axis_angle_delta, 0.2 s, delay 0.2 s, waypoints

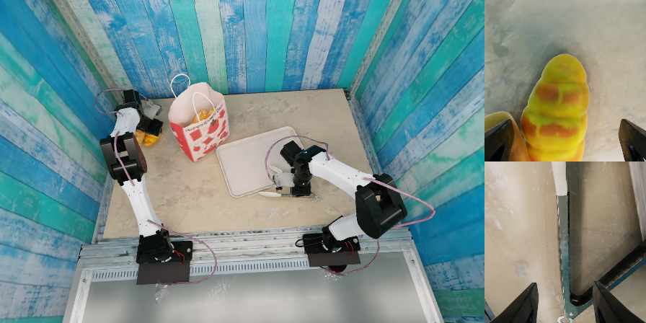R 186 -198 66, -2 0 -100, 99 -11 -2, 37. L 528 394 61, 38 -3 -92, -36 -93 -11, 73. Camera -190 11 980, 49 -1 -87, -5 -100 -2

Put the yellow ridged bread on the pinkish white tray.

right position: -0.1 0.2 -3.9; rotation: 0.49 -0.87 0.07 0.3; gripper: 3.6
left position: 2.6 0.0 -3.6; rotation: -0.24 -0.62 -0.75 2.8; gripper: 7.2
